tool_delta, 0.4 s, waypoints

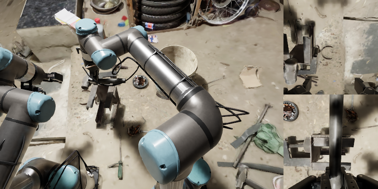R -241 668 534, -13 99 0, -4 0 -100, 25. L -416 593 470, -4 90 44, -100 -1 -6, 88. Camera 1004, -1 83 56, 100 2 0

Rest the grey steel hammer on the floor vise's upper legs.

R496498544500499499475
